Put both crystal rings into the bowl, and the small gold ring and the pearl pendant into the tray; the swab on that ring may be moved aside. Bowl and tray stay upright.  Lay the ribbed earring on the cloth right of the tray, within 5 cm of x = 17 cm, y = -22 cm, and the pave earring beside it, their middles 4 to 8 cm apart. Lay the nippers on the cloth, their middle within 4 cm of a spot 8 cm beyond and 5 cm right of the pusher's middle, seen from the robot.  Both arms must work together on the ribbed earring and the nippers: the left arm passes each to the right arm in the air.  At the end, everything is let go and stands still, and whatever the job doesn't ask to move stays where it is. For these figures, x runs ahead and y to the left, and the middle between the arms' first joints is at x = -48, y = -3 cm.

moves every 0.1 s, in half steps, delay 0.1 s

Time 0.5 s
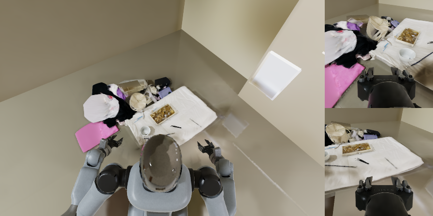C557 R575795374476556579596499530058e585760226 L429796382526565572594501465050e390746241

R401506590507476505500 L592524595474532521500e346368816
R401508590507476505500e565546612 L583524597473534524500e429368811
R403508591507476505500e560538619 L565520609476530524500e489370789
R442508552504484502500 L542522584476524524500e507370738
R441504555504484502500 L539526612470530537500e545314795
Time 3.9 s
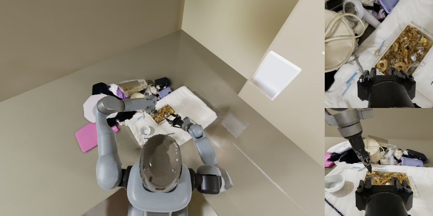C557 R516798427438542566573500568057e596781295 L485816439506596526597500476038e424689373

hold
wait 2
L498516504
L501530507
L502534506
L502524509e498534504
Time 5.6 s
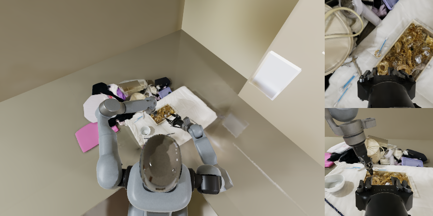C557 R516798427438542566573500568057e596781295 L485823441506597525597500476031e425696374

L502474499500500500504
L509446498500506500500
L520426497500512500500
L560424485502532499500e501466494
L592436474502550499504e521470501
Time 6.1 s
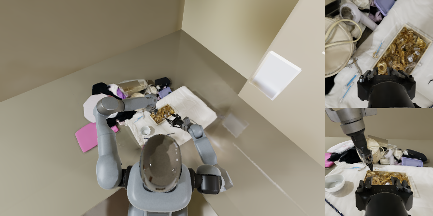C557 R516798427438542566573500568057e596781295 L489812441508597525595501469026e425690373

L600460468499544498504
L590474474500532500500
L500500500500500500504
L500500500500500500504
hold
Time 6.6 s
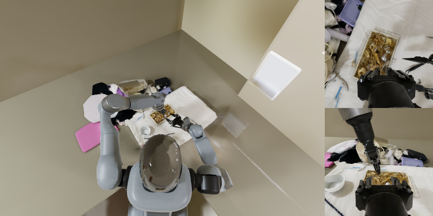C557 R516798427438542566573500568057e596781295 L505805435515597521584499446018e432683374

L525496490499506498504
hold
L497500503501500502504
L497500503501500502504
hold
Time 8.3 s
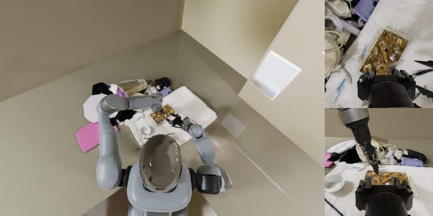C557 R516798427438542566573500568057e596781295 L499807437510596525594499466040e429685374

L437528505498448501500e450558499
L456520502498468501500e448566499
L479514499499482498500
L497504500500494497500
Le489514499
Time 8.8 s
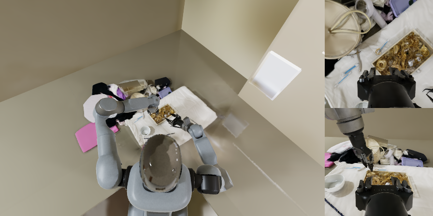C557 R516798427438542566573500568057e596781295 L487812438501596526600500497041e422694373

Le492512499
L502502496
hold
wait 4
L500516503
L499530506
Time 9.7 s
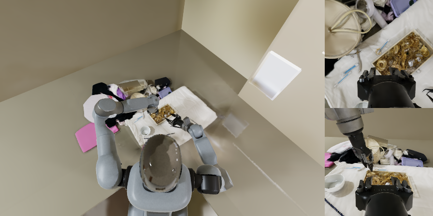C557 R516798427438542566573500568057e596781295 L487813438501596526600499497041e420696373

L499542508e496558501
L497544513e493568501
L499534508
L499520508
L499514506
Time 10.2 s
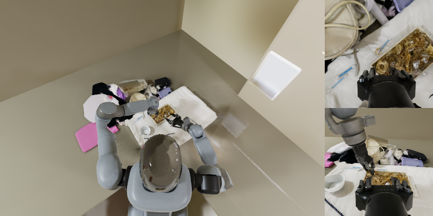C557 R516798427438542566573500568057e596781295 L487822440501597526600499497041e420706373

L500512503e496530498
L498508501500500500494e492532496
L500506500500498500494
L498504501500498500488
L498502501500500500488
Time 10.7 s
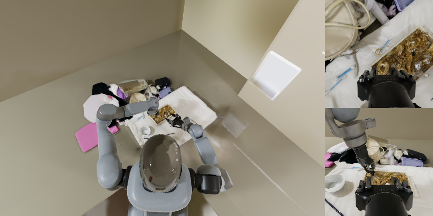C557 R516798427438542566573500568057e596781295 L487823440501596526600499497036e420710373

L498502501500500500488
L498502501500500500488
L498502501500500500494
L497486500498500501494
L497472500498500501494
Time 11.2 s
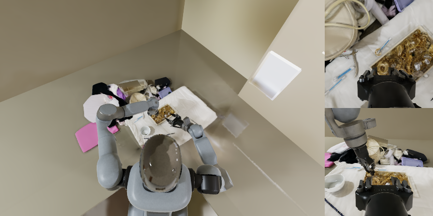C557 R516798427438542566573500568057e596781295 L487823440501597526600500497033e419710373

L516440500502514499504
L532416495502528499500e481474495
L558422489502548499500e494476499
L577444481502564499500
L588464475500562500500
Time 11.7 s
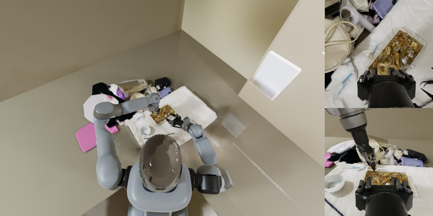C557 R516798427438542566573500568057e596781295 L495809439508597525596500471033e419703373

L581472479501554502500e615360505
L545482492503530503500
L517490502503508503500
L510496502
L507496499e513492500
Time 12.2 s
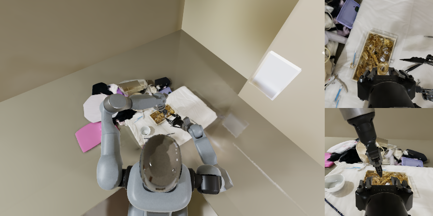C557 R516798427438542566573500568057e596781295 L509805434515597521582500443033e435683374

L503498500e509492498
L504496502
L504496499
L504496502
L503498500
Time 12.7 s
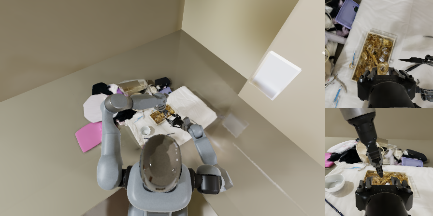C557 R516798427438542566573500568057e596781296 L510805434515597521582500443033e436682374

L503498500
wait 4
R491506508
R483512514
R468520524
R460524530
R464520529
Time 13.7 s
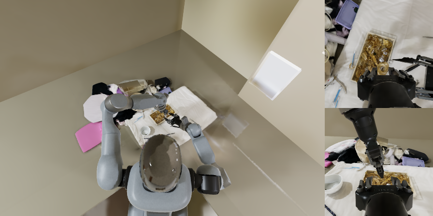C557 R512801431438542566573500568057e594782299 L510804434515596521582500443033e436682374

R475514523e493498529
R484508515e503494520
R491506508
R497502505500500500492
R497500503500500500492
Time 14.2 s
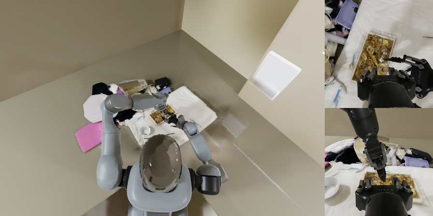C557 R507804435438542566573500568056e591782304 L510804434515596521582500443033e436682374

R496498501500500500484
R497498500500500500484
R497498500500500500484
R497498500500500500484
R497498500500500500484
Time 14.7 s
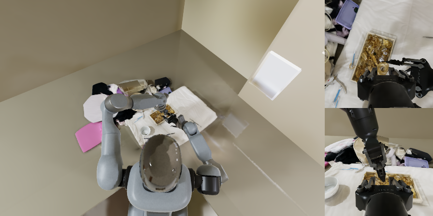C557 R507804435438542566573500568038e591782304 L510804434515596521582500443033e436682374

R497498500500500500492
R497498500500500500492 L499500498500500500514
R497500500500500500492 L499500498500500500510
L499500498500500500507
Le512486498
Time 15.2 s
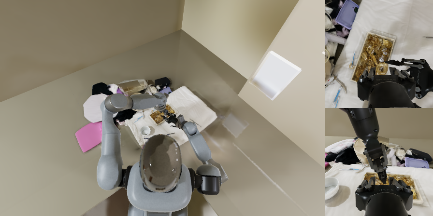C557 R507804435438542566573500568038e591782304 L510804434515596521582500443043e436681374

Re514492504 L495478497e505472493
Re517492505 L488458494
R522504508 L461462516500480500494
R537504514 L435476534500458500494
R571508528497500497490 L430500546501444502490
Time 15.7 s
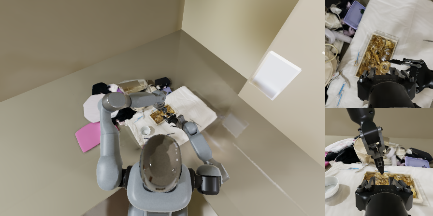C557 R508805436438543566573500569038e594780305 L505798436513597523588499452040e434678372

R593512536495500494490 L438516550503438500493e472546510
R616512548494504492490 L445536544503438500500e454598516
R621516549494502492490 L452546536500436497500
R623522550494502492490 L463554530500440497500
R625528551494504492490 L468560531500444497500e501604507
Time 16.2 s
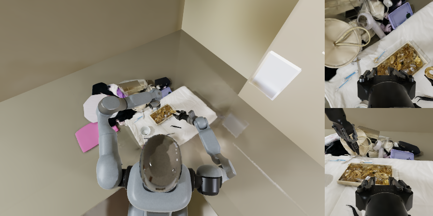C557 R532809444440550562572500569038e602774311 L490804447498596528600501506032e426693374

R598546539496502495490 L476546522499464498500e503578503
R576562531 L486530514500482500500
R544562513 L496510511502494499500
R523544510 L500504503e492530496
R507522505 Le489536496
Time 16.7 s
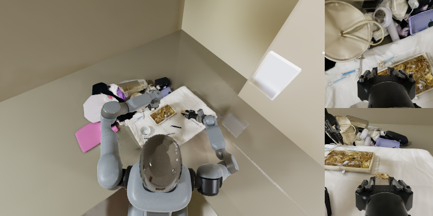C557 R551821451442553562573500569038e605769316 L485813451492596527596500528032e426708375

R504512505 L503502497
R503504503500502500514
R500500503500502500514 Le496530495
R500498503500500500511 Le495534494
L503504497
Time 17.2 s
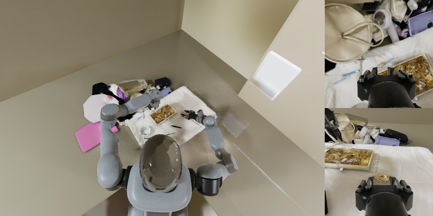C557 R551823452442553562573500569048e604770317 L485812451492596527596500528032e424713374

R503500503
hold
hold
hold
hold
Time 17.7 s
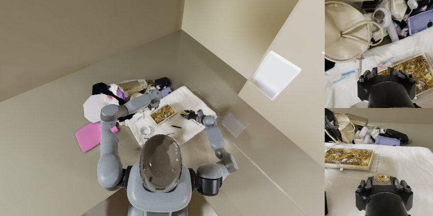C557 R551823452442553561573500569050e604770317 L486813451493596527596500528032e424715374

hold
hold
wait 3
R507482492 L497516503500512500500
R514464486 L495530507500524500500
R515440470502486496494 L490546510500514500500
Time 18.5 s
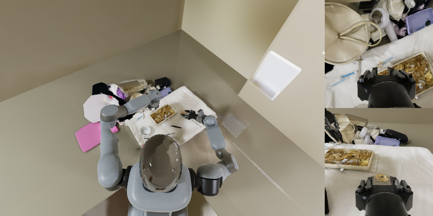C557 R552821451442553562573500568050e606768317 L486814451495596527598499522032e424716373

R512424457502472493494 L493552513e511548494
R501426456504458489488 L498540507e513546494
R486438454506444485488 L501526502
R472458456507440484488 L503510507
R473468460506442482488 L504510505
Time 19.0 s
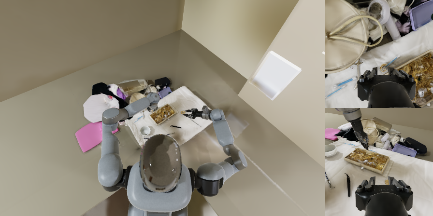C557 R551806439428558539544493590037e614758321 L484824454495596528598500518032e425723372

R466476461505440483488 L503508500500500500494
R458478464506440485489 L503504500500500500494
R456480464506440485494 L502502499500500500488
R455480460503438485500 L503502497500500500488
R451476458504444486500e484426569 L503502497500500500488
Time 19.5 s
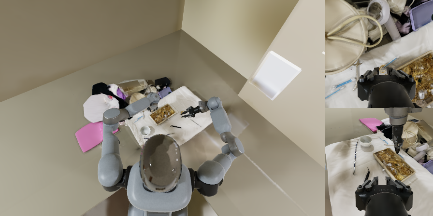C557 R542800427426568500488487599021e610748338 L484824454495596528598499518023e426724373

R449476456504448486500 L502502499498500501488
R471490464503464487500 L502502499498500501494
R484496480502480493500 L502502499500500500494
R493500488500492497500 L500502497500500500494
R495500494 L502502499500502500504
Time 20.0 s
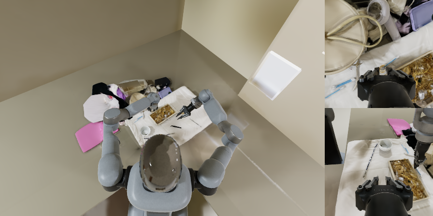C557 R534796419435573480458487590021e608734349 L484824454495596528598500519022e426724373

R496500498
hold
L500492497
L500484497
L500460500
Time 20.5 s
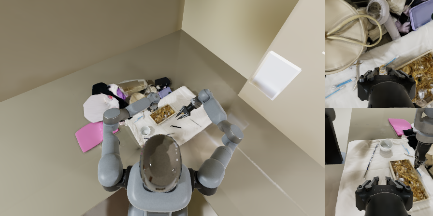C557 R534796419435573479457487589021e608733350 L484824454495596527598500518022e425723373

L501438507
L507432487
L513438459e461494490
L518470439e463512486
L524498434
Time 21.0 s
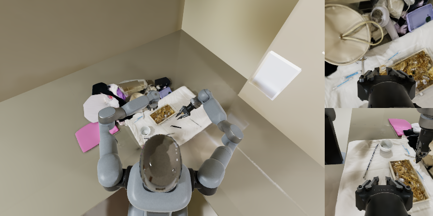C557 R533796419435573479457487589021e608733350 L484812448494596527598501519022e420720372

L517510451
L510502474
L502496493
L498496501
L498494504
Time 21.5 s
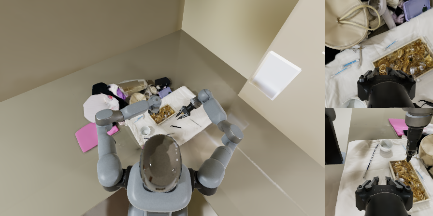C557 R533796419435573479457487589021e608733350 L487814439495596527598500517022e416722370

L497494505
L497494505
L498494507
L501496504
L500496503
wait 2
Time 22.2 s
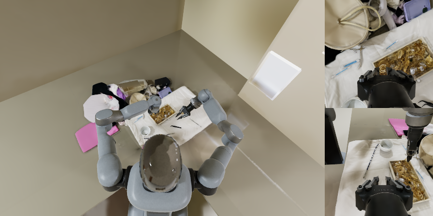C557 R533796418435573479457487589021e608733350 L487814439495596527598500518022e416722370

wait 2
L499518506
L499536511
L498548510
L495548509
L495532507
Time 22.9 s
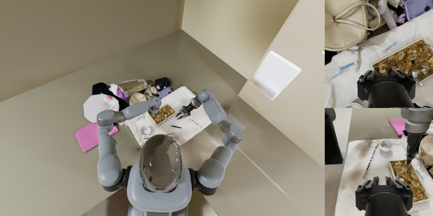C557 R533796418435573479457487589021e608733350 L487819441495596528598500518022e418724370

L497520503
L501510502499500498514
L502506499499500498509
L499504498498500501506
L499504498
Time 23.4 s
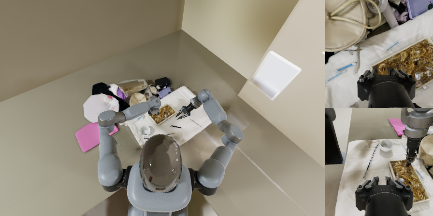C557 R533796418435573479457487589021e608733350 L487823442495596528598500518031e419726370

L500504497
L500502497
hold
L501480492
L502458486
L472438479513508500494
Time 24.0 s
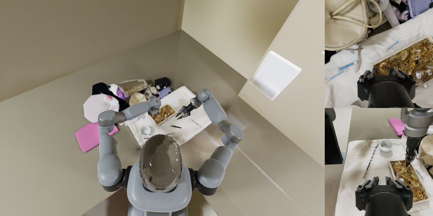C557 R533796419435573479457487589021e608733350 L486821441494596527598501518031e416725369

L442434467524514501494
L422468460525518503488
L432496460524520501488
L450510466514512502491e431512450
L476508476506506501500e465514469
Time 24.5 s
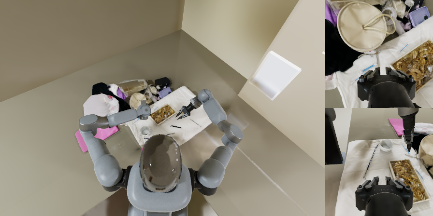C557 R533796419435573479457487589021e608733350 L468812436496589545600500508016e395720359

L499498493
hold
hold
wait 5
L500516503500510500500
L499532508500520500500
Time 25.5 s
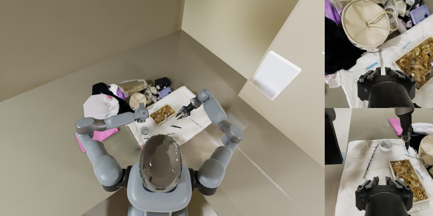C557 R533796418435573479457487589021e608733350 L468813434499588547600500504014e392722356

L491548515498512501500
L490552523
L495540519
L492526512
L495516509
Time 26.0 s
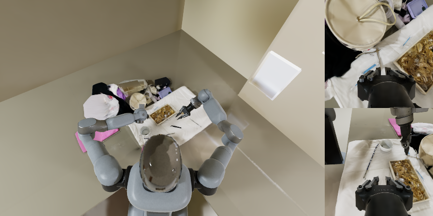C557 R533796418435573479457487589021e608733350 L467822438502588547600500496014e393725356

L498514507
L497508503500500500485
L497504503500500500485
L496504501500498500493
L496502501
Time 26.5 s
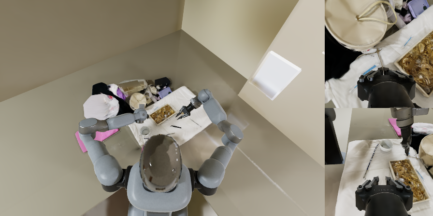C557 R533796418435573479457487589021e608733350 L468824439502588547600499496004e394725357

L497502500
L497502500
hold
L503490497
L508478494
L527452486500506500496
L539432481503512500496
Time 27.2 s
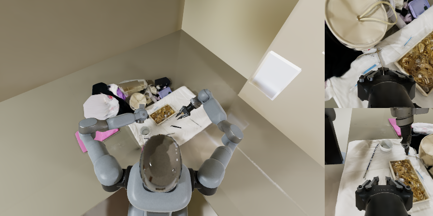C557 R533796418435573479457487589021e608733350 L468822437501588547600500497004e393724357

L564428474506536501496
L579436464507556502496
L580456462508562504496
L578474463508564504496
L572488462507564505496
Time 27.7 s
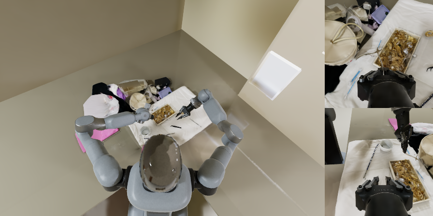C557 R533796418435573479457487589021e608733350 L485808430519586547590504457004e392717357

L569490468505562503496
L570492466507562502496e518452519
L569492470508562504496e527442527
L570492469508562507496
L577490469508562504496
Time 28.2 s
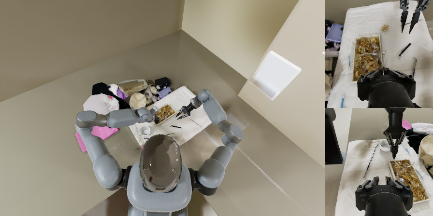C557 R533796418435573479457487589021e608733350 L504806421541584534551510414004e396708361

L577490469507552502496
L571492471505542503496e563452534
L552494481504522502496e551456525
L525496496503506503496
L507500499
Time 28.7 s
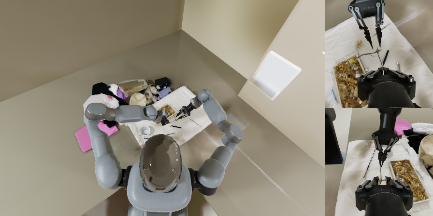C557 R533796418435573479457487589021e608733350 L521804413550584522517515403004e408699369

L503496500
L500496503
L500496503
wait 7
R492514493
R483528488
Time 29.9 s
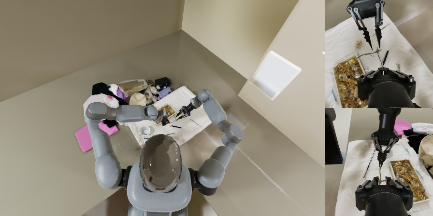C557 R533796419435573479457487589021e608733350 L522804413549584522516515403004e409698369

R476536483
R472534484e503488503
R478522489e505476506
R497514493
R502504499502500499479
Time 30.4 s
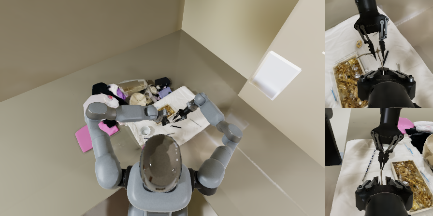C557 R528803416435573479457488589021e608733350 L522804413549584522517515403004e409698369

R500502500503500500479
R502500499501500502488e505482503
R503500500e504482505
R504500502
hold
